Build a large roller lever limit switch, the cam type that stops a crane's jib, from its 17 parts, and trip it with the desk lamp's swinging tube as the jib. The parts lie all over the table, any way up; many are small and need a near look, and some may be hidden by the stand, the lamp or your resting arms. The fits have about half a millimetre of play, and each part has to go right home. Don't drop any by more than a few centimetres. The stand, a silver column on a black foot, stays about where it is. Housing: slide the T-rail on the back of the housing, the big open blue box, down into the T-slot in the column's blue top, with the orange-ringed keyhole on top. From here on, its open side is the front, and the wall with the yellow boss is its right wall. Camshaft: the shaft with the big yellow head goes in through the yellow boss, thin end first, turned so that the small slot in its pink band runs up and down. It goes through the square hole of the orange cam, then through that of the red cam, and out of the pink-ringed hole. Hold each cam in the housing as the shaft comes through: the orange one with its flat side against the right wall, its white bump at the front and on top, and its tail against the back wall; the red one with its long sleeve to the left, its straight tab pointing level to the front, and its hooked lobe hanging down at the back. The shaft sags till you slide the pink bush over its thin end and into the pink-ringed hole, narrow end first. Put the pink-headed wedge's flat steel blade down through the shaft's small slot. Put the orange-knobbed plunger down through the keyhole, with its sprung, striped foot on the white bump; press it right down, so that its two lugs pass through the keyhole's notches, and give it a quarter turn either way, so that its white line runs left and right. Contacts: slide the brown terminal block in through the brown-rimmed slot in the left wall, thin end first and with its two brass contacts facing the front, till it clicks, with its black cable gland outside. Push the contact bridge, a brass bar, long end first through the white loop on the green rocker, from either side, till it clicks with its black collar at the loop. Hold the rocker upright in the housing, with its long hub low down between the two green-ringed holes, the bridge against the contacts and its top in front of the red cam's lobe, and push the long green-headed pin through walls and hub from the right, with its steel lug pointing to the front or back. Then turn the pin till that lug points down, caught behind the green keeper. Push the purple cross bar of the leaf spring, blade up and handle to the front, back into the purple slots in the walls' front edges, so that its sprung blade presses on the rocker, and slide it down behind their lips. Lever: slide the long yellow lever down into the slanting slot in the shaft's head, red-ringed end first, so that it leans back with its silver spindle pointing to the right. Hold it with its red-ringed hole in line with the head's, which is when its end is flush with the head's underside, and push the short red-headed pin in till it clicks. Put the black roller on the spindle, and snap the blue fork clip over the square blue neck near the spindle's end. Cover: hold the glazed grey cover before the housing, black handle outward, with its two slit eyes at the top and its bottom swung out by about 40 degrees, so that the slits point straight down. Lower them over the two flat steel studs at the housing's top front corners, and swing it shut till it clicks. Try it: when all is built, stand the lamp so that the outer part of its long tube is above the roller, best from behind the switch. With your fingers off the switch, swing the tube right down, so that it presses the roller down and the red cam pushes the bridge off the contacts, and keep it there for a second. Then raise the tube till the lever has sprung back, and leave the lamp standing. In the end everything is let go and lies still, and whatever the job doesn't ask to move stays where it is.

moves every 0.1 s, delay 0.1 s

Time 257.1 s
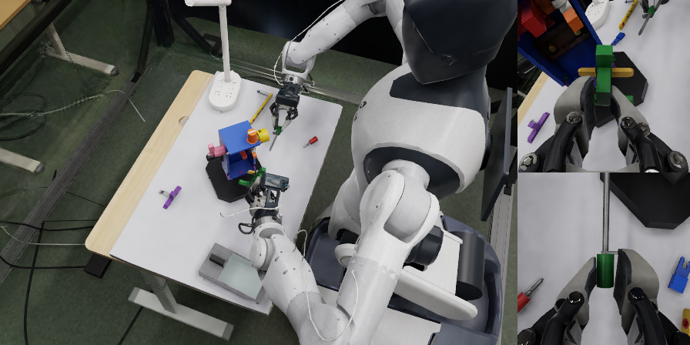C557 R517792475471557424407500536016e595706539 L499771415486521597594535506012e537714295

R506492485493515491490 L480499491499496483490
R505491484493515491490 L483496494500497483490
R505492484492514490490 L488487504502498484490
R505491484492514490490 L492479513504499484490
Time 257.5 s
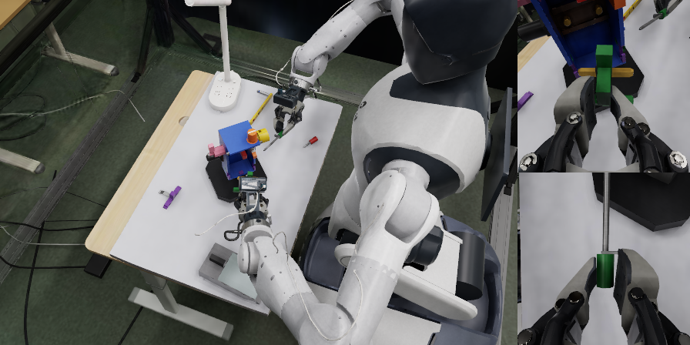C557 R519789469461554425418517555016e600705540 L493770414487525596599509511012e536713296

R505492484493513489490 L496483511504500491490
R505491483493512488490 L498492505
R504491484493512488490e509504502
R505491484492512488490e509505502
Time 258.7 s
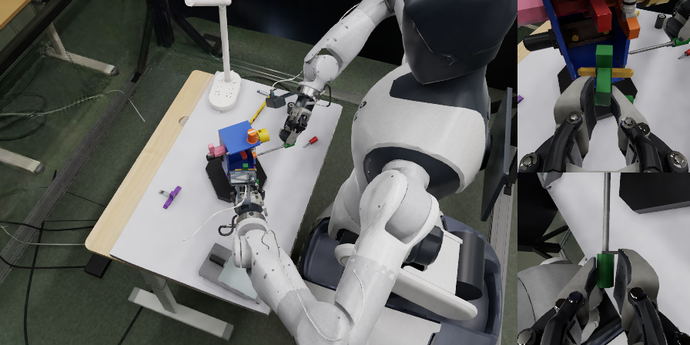C557 R523781454461554425467568566016e602705541 L492766417489523597599500511012e535714296

R501497494496501494490
R498499496
R495500497
R493500497
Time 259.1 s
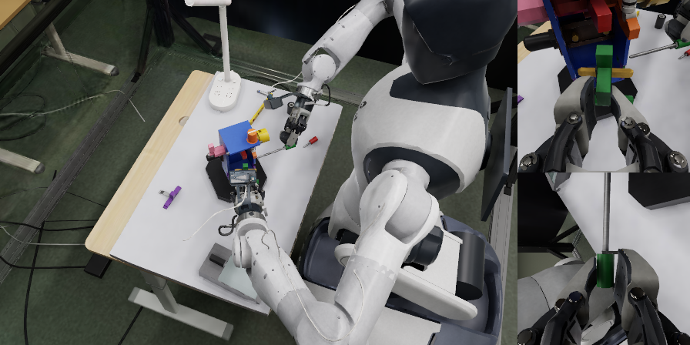C557 R523781453463553424471571564016e601706540 L492766417489523597599500511012e535714296

R494499497
R497499498
hold
hold
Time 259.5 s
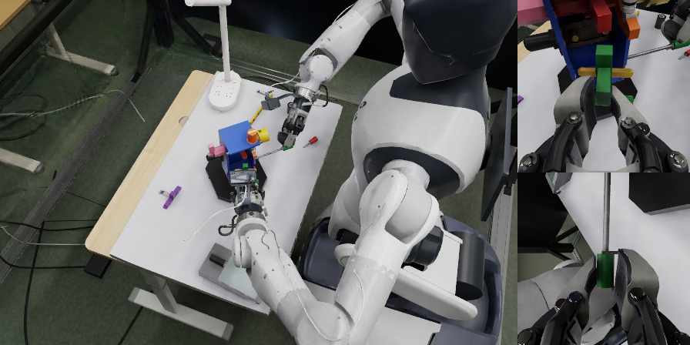C557 R521780452463553424471571564016e599705540 L492766417489523597599500511012e535714296

hold
L501500504500496500490
L501500508499492500490
L505501511499492499490
L506501511500492499490
L506502511500491499490
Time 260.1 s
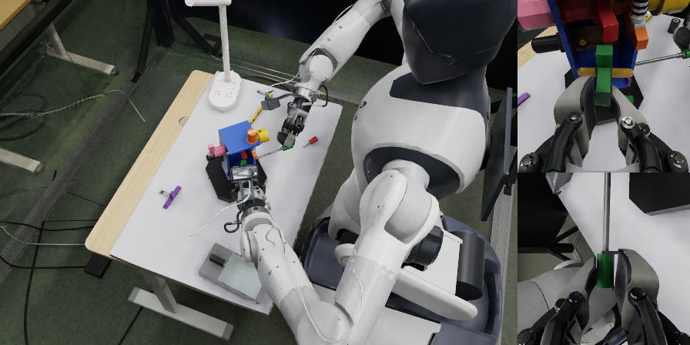C557 R521780452463553424471571564016e599706540 L491765420477523594597501524012e535715297

L507502511500491498490
L505501510500495498490
L502501509500498499490
L498501508500498500490
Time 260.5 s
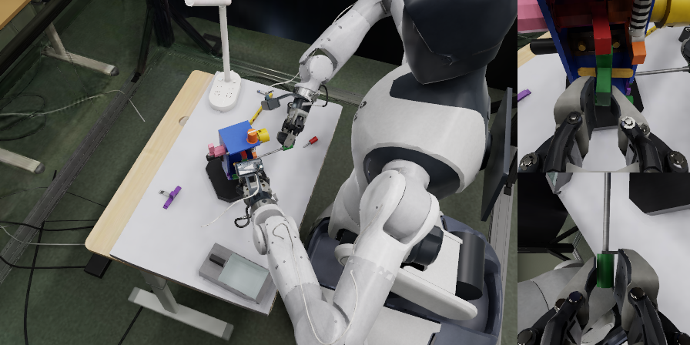C557 R521780452463553424471571564016e599706540 L492765424469523592595500532012e535717297

L498501508500497500490
L498501505
L499501503
L498501502
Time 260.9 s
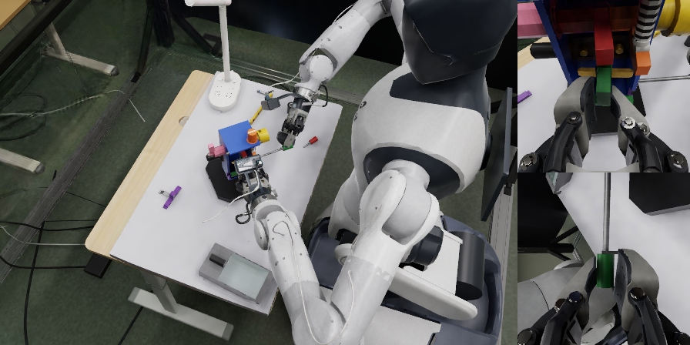C557 R521780452463553424471571564016e599706540 L491766426466523591594500535012e534720299

L497501502
L497500504499499500490
L497500505500497500490
L497500506500495500490
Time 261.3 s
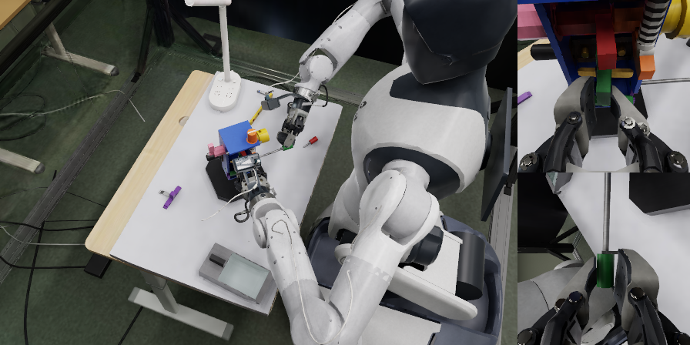C557 R521780452463553424471571564016e599706540 L490766427465523591593500536012e533721300

L498500506500495500490
L499501506500494500490
L499501506500494500490
L499501505499494500490
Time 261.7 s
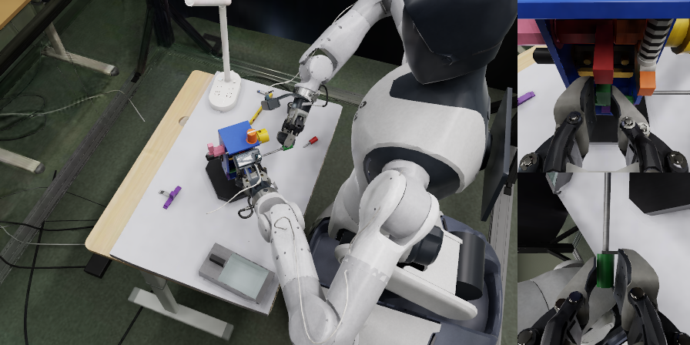C557 R521780452463553424471571564016e599706540 L489765430458523588590499543012e533725302

L500501505499494500490
L500501504500496500490
L500501503
L499502502500499500490
